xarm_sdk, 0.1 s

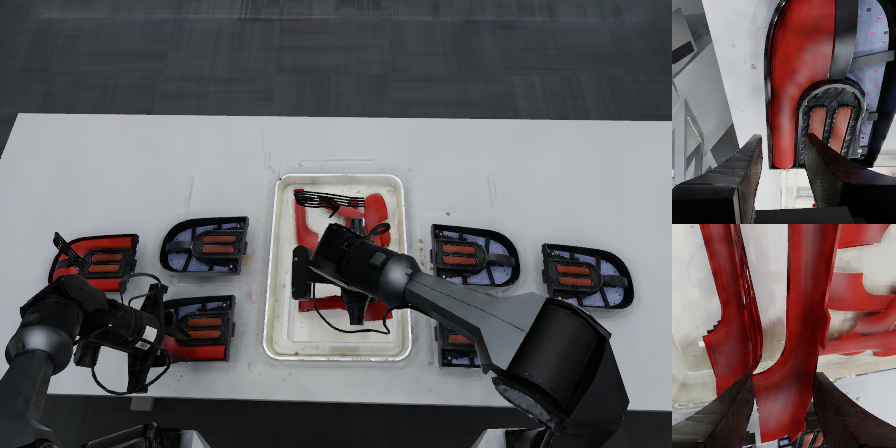R 268 -36 102, 23 -18 -96, 97 -1 23, 43. L 155 260 90, -5 -37 -93, 100 -4 -4, 31. Camera 1 -2 856, 43 1 -90, 0 -100 -2
right.set_servo_cartesian([268.1, -35.6, 102.1, 166.3, 9.7, 87.3])
right.set_gripper_position(370)
left.set_servo_cartesian([154.7, 260.0, 89.7, -177.7, 21.5, 88.8])
left.set_gripper_position(265)

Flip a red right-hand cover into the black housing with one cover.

right.set_servo_cartesian([272.2, -33.7, 106.4, 165.5, 9.4, 87.6])
right.set_gripper_position(254)
left.set_servo_cartesian([154.8, 260.2, 89.7, -177.7, 21.5, 88.8])
left.set_gripper_position(272)
